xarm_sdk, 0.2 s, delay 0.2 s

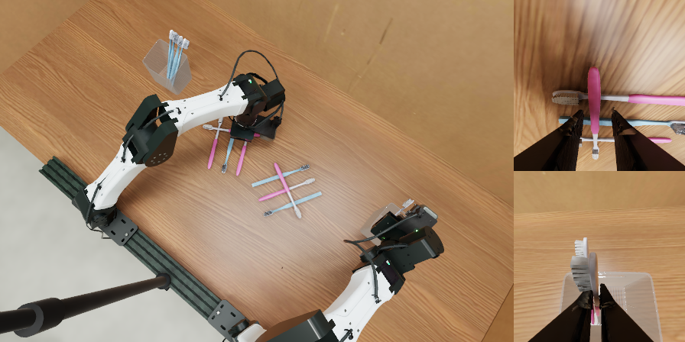R 470 -385 131, 73 -4 -68, -6 -100 -1, 4. L 436 108 25, -6 10 -99, -89 -46 1, 35. Camera 170 -147 946, 21 15 -97, 62 -79 1
right.set_servo_cartesian([469.6, -384.9, 131.0, -179.4, -47.3, -3.9])
right.set_gripper_position(37)
left.set_servo_cartesian([436.1, 107.8, 24.5, 179.4, 6.8, -62.4])
left.set_gripper_position(307)

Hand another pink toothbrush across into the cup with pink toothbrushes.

right.set_servo_cartesian([469.5, -385.0, 130.9, -179.2, -47.4, -4.1])
right.set_gripper_position(0)
left.set_servo_cartesian([435.6, 107.1, 14.1, 179.4, 6.8, -62.3])
left.set_gripper_position(308)
